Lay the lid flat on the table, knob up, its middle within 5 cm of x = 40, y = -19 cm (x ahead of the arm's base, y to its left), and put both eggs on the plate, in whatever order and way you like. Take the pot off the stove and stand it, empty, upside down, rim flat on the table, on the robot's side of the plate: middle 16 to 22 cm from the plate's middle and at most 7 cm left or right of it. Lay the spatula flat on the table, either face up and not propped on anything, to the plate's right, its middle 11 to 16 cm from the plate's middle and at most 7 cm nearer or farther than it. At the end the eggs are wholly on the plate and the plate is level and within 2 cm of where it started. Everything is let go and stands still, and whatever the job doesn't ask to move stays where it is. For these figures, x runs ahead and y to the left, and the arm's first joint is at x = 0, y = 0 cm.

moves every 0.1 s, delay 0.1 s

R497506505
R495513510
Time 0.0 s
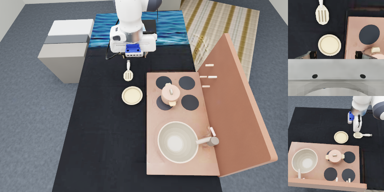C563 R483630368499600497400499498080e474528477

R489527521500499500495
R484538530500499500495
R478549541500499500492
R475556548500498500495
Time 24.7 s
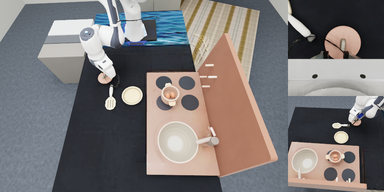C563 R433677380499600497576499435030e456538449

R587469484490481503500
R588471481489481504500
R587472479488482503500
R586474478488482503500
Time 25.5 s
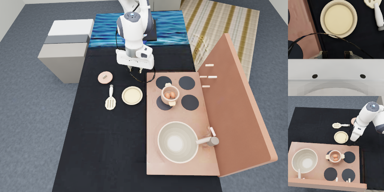C563 R484661371497597476597497476037e473532458

R588491468489482501512
R582497466490483501514
R576503466491485500508
R563509469494488499509
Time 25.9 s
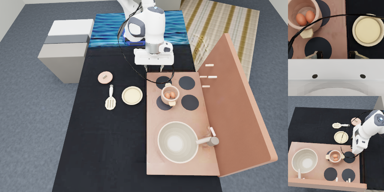C563 R509656366499593463600500497056e477532457

R552511472496491499506
R537511476497494499500
R527510479498496499500
R517508483
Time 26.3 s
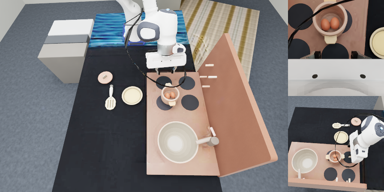C563 R523657362503591459600501509063e480535450

R511507486
R508506488
R507506490
R508506490
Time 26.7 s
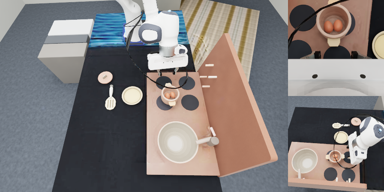C563 R525657361504591458599501511063e481536448

R508506490
R508506491
R506505493
R503503496
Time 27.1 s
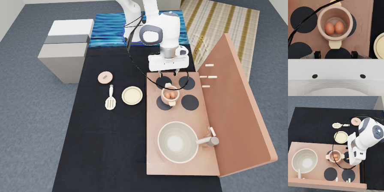C563 R526658359504591458599500510063e481537447

hold
hold
R499497502
R499497502
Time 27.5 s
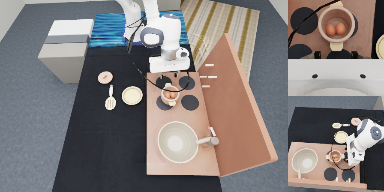C563 R527660358504591458600500510063e482538445

R499497502
R499497502
R499497502
R499497502
R499497502
R499498502
R499498503
R499499503
R499500503
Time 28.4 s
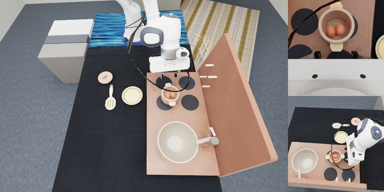C563 R527659357504591458600500510063e482538445

R499501503
R499501503
R499501502
hold
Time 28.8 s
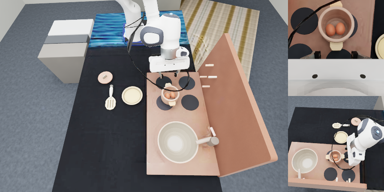C563 R527659358504591458600500510063e482537445

hold
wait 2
R500509495
R500519491
R501529486
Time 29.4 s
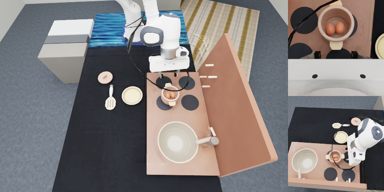C563 R526659359504591458600500510063e482538445

R503537481
R507537479
R509534479
R510529480
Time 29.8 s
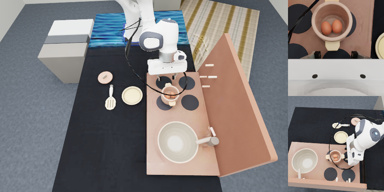C563 R525666357503591458600501509063e482540441

R509523482
R508519484500499499494
R507518485500499499494
R506515488
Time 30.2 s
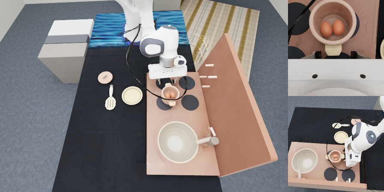C563 R525670355503591458600500509060e484544436

R506513489
R506511490
R506510491
R506509491
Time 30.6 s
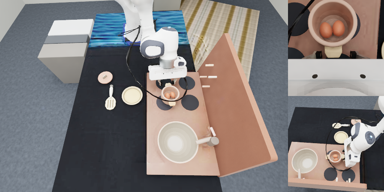C563 R526671354503591458600500509058e484545434

R506509492
R505509493
R504508494
R502505496
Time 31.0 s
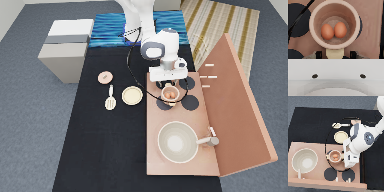C563 R527673352504591458600500510058e485546433

R500501498
hold
R499496501
R499496502
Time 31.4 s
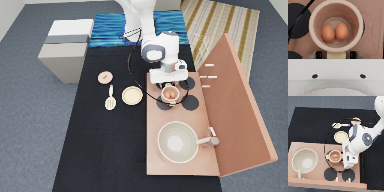C563 R527675351505591459600499510058e485548431

R499497502
R499497502
R499497502
R499497502
R499497502
R499497503
R499498503
R498500504
R498501504
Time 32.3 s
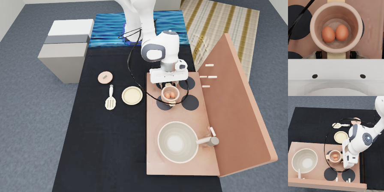C563 R527674351505591458600499510058e485548431

R499501503500501501495
R499500502500501501495
R499500500500501501494
R499500500500500501494
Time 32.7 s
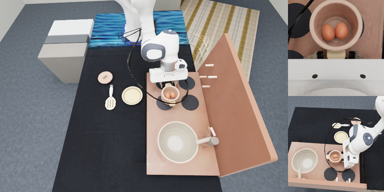C563 R527674352505591458600499510053e485547432

R500500499500500501494
R500500500500500500494
R500500500500500500494
R500500500500500500494
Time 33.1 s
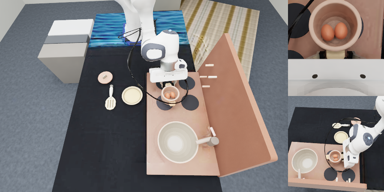C563 R527674352504591458600500510044e485547432

R500500500500500500494
R500500500500500500494
R500500499500500500494
R500500499500500500494
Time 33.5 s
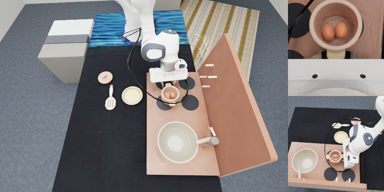C563 R527674352504591458600500510036e485547432

R500500499500500500495
R500500499500500500495
R500500499500500500507
hold
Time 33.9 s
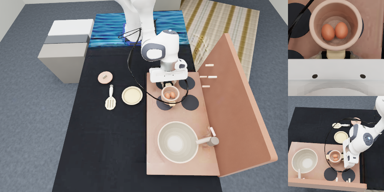C563 R527674352504591458600500510036e485547432

hold
hold
R499490499503500500490
R498479499506500501490
R494469500512501500490
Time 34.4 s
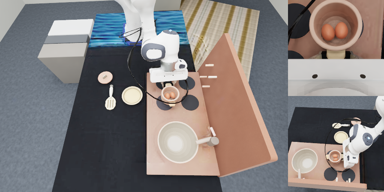C563 R527673351504591460600500509036e485547432

R493470503510501499490
R488463505513502497490
R481466506517506495490
R477468505521509492490
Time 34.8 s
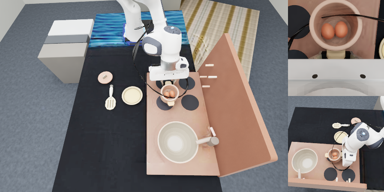C563 R525666351503596472600499505036e478543436

R473471503522511490490
R472474501522512489490
R473477498522513487490
R476478494521515485490
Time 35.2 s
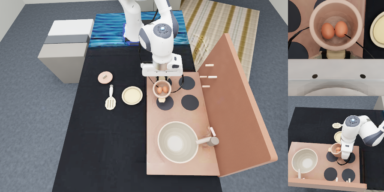C563 R516659356508600497599492491036e471539442

R477480493518516482490
R477483492515517479490
R477488493511517476490
R477492493508518474490
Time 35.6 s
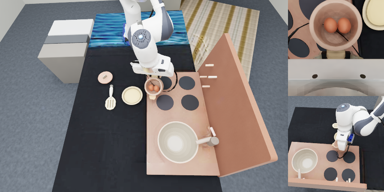C563 R507655358523596515594482471036e465539443

R477497493505518473490
R477502495502519472490
R478506497499519472490
R479508498497519472490
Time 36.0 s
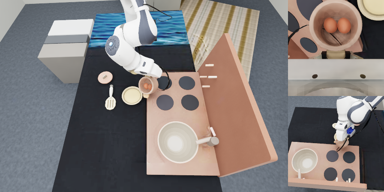C563 R499655359548586516580464452036e458539445

R479509497495520473490
R478509496494521473490
R478509495494521473490
R477508494494521473490
